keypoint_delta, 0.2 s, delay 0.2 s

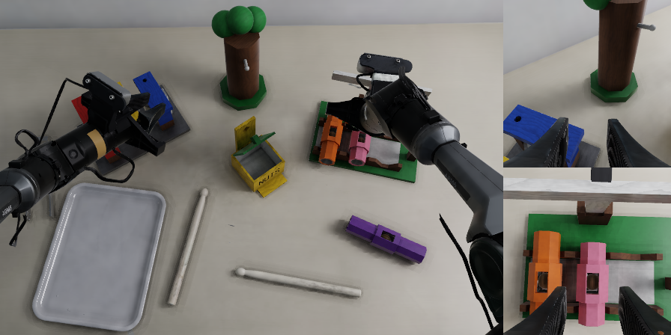R 213 724 424, 10 90 43, 98 -1 -21, 37. L -177 692 434, 51 44 74, 81 5 -59, 27. Camera 856, 0 91 41, 100 0 0

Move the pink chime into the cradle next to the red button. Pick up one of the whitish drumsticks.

R500527485488502499506502496 L500500500504500498496500503
